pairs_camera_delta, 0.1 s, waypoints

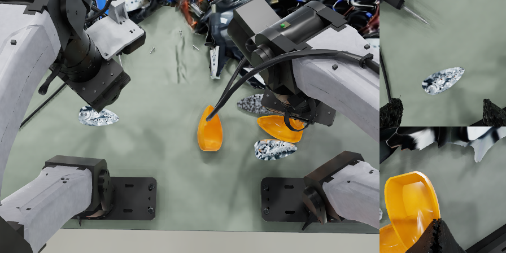R 190 -30 651, 40 18 90, 85 30 -44, 3. L -144 -66 642, 3 23 97, 74 64 -18, 66. Camera 704, -4 -22 -97

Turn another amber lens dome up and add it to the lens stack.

R: position x=-25 y=-14 z=-17 rotation rx=-4.1 ry=-9.4 rz=+16.3 grip=-3 | L: position x=+28 y=-12 z=-14 rotation rx=+3.0 ry=+17.0 rz=+2.9 grip=+1
